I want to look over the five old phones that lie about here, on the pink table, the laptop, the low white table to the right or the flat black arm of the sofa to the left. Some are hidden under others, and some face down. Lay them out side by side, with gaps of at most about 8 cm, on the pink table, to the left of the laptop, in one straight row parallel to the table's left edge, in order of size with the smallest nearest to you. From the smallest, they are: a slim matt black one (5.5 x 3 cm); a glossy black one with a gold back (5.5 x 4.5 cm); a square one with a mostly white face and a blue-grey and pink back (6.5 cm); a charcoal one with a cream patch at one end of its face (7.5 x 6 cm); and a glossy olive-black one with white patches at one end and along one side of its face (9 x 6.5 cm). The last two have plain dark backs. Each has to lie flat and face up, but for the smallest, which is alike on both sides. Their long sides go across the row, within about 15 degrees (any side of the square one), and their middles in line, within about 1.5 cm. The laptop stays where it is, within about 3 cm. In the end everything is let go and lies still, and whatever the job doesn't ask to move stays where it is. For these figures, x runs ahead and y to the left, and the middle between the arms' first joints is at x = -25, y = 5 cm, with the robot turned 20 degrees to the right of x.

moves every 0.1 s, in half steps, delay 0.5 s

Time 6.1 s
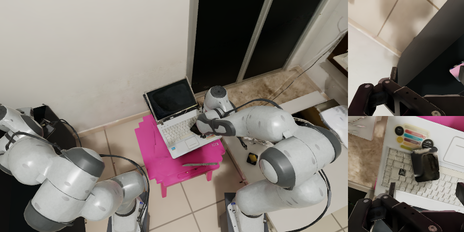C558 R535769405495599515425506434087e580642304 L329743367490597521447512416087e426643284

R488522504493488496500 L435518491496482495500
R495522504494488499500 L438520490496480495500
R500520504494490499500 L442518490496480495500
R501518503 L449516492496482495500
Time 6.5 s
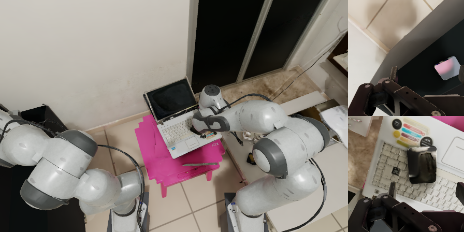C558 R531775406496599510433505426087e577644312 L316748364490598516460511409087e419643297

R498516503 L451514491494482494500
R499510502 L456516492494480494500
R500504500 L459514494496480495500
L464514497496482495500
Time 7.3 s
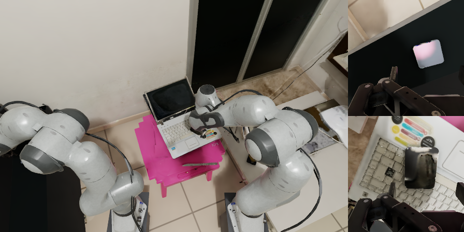C558 R529782407498600504440502420087e574646321 L293755360494600507489506401087e406650321

L484516499496482495500
L491510504497490498500
L497510501498492499500
L497510498499492497500
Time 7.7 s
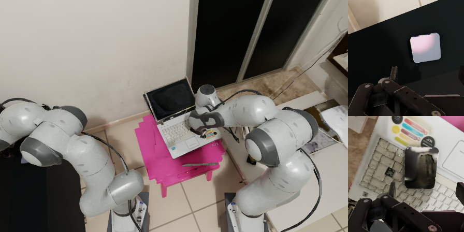C558 R529782407498600504441502420087e574646320 L287759359496600504503504400087e400655327

L497514498499492497500
L497514501
L498514503
L499512502
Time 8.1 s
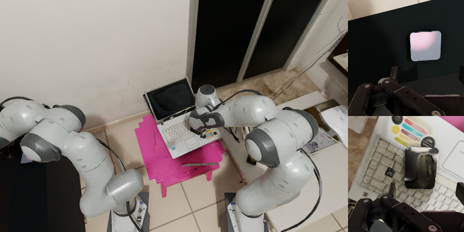C558 R529782407498600504441502420087e574646320 L285762358499600501514501401087e397658331

L497508501
hold
hold
hold
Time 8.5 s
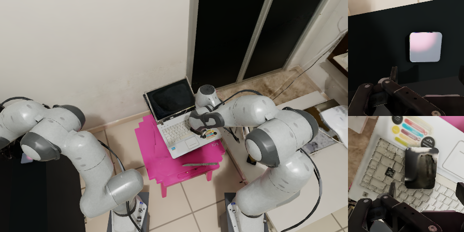C558 R529782407498600504441502420087e574646320 L285764358500600500518500402087e396660332

R500526500
R500550500
R499572502
R498570503
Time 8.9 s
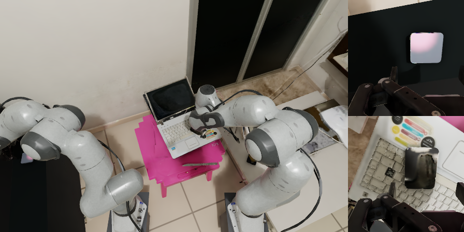C558 R529782407498600504441502420087e574646321 L285765358500600500518500402087e395660333

R501554503
R498542503
R500528504
R500522504
R500512504501502498460
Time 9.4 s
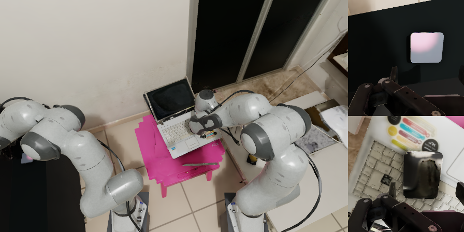C558 R529792406498600504441502420087e572649327 L284765358500600500518500402087e395660333

R498504503501502498460
R498500503500500500460
R501500503500500500460
R500500500500500500460
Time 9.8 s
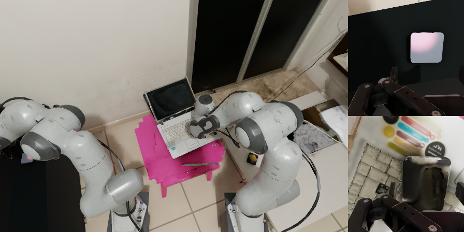C558 R529800406498600504441502420087e570652333 L284765358500600500518500402087e395660333

R500500500500500500460
R498498499500500500460
hold
hold
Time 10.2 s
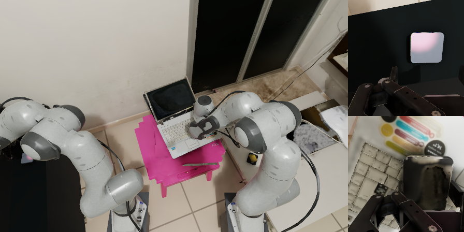C558 R529801406498600505440503420066e569653333 L284765358500600500518500402087e395660333

hold
hold
R500472500500498500490 L507522497
R500448500500496500490 L514546492
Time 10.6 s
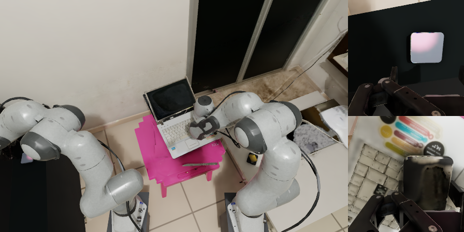C558 R529801406498600505440503420066e570652332 L284765358500600500518500402087e395660333

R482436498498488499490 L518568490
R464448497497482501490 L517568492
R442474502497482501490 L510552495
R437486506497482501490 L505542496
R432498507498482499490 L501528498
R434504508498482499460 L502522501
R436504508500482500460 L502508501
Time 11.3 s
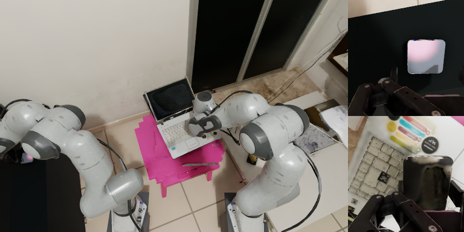C558 R526791406498600505445503416066e571649327 L287775357500600500518500402087e395662334

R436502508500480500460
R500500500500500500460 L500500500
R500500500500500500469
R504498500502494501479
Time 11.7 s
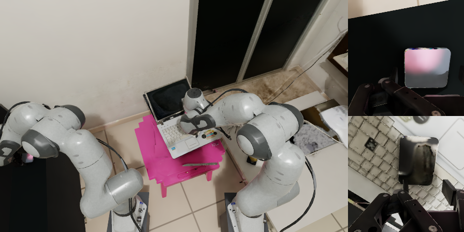C558 R513788406497600504457502410050e568650328 L288784356500600500518500402087e393664336

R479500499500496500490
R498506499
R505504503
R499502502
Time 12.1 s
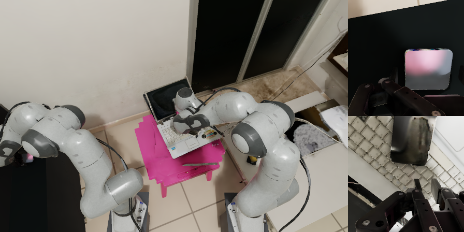C558 R506788407497600504463503407016e565652331 L288784356500600500518500402087e392664336

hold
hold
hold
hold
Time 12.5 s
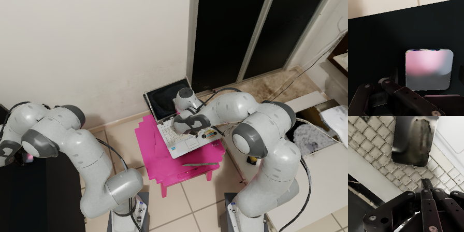C558 R505787407497600504465503406000e566652331 L288784356500600500518500402087e393664336

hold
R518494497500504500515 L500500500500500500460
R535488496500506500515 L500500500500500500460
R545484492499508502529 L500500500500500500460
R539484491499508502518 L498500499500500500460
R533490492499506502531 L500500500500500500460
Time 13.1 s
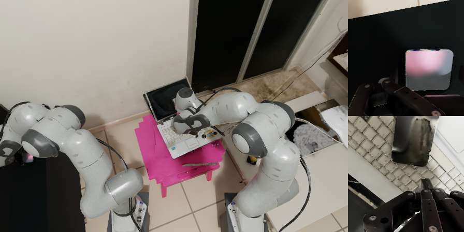C558 R504788407497600504465503406000e566652331 L288784356500600500518500402087e393664336

R532492494500506500523 L500500500500500500460
R532494494502508501530 L500500500500500500460
R528496493502508501520 L500500500500500500460
R525504494500508500531 L500492500
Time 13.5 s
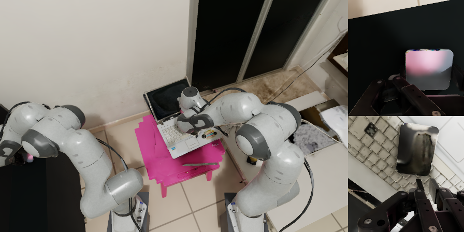C558 R511785407497600504461503408019e568650328 L288784356500600500518500402066e393664336

R521508496499508502526 L500482500
R512514500499506502526 L501466498
R504518500502504501516 L504458498
R498514499502502501507 L503472499
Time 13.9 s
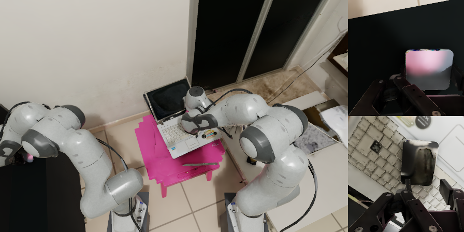C558 R518784406498600504456503410049e571648325 L288784356500600500518500402065e393664336

R500508500 L501478498
R501504498 L500480500
R500504500 L500474500
R498506499 L503476499
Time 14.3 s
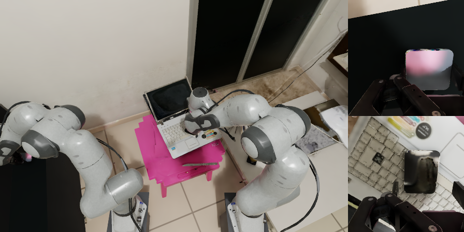C558 R521786406498600504452502412084e571648324 L288780356500600501518501402065e393663335

R500506500 L502482497
R500504500 L503482499
R500504500 L503482499
R500504500 L503482499
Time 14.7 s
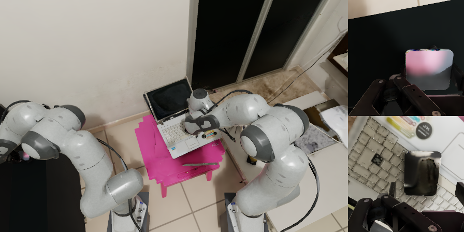C558 R521787406497600504451503413086e571649325 L288776356500600501518501402065e395661334

L501488498
L501492498
hold
hold
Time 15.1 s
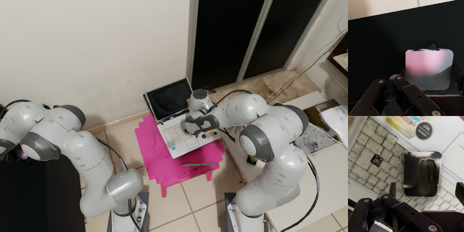C558 R521788406497600504451503413086e571649326 L288773356500600501518501402065e396660332

hold
hold
hold
hold
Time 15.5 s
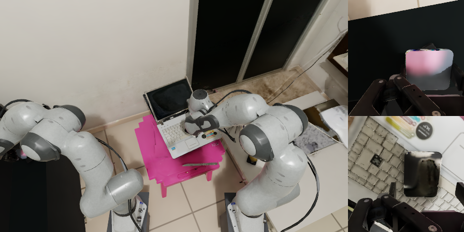C558 R521789406497600504452503413086e571649326 L288771356500600501518501402065e396659332

hold
hold
R497524501
R497548501500502500500
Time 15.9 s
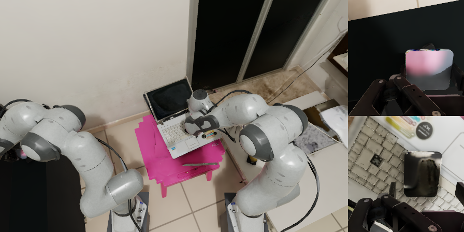C558 R521789406497600505451503413086e571649327 L288771356500600501518500402065e396659332

R496558502
R499548506
R499526506
R498520503
R496510502500500500460
R498504503500500500460
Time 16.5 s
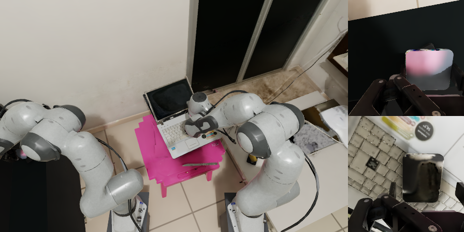C558 R521795405497600505451503413086e569651330 L288771356500600500518500402065e396659332

R498500503500500500460
R499500502498500499460
R500502500498500499460
R499502502498500499460
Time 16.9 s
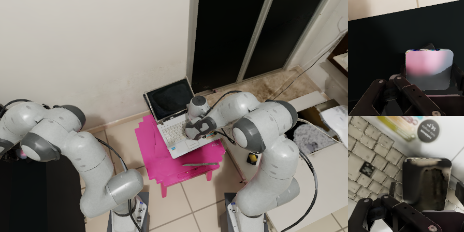C558 R521801406497600505451503413086e568654334 L288771356500600500518500402065e396659332

R499502502500500500460
hold
hold
hold
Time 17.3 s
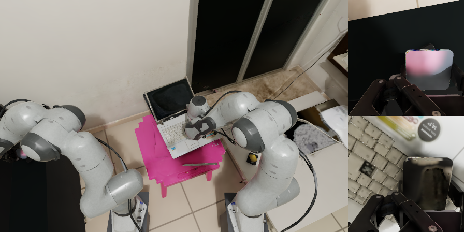C558 R521801406497600505451503413066e567654335 L288771356500600500518500402065e396659332

hold
R500492500
R500484500
R500468500
R500456496
R501440494
R505430491
R504452493
R503482495
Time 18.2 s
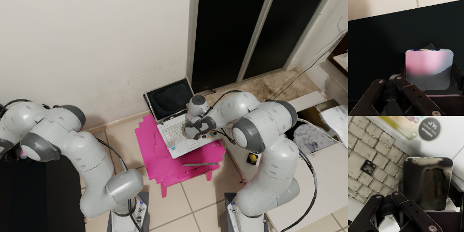C558 R521799406498600505451503413066e568653334 L288771356500600500518500402065e396659332

R500506496
hold
R501494498
R501496498
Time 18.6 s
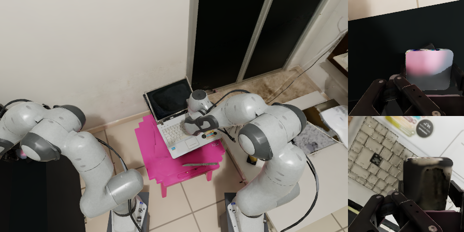C558 R521788406498600505451503413066e570649327 L288771356500600500518500402065e396659332

hold
hold
hold
hold
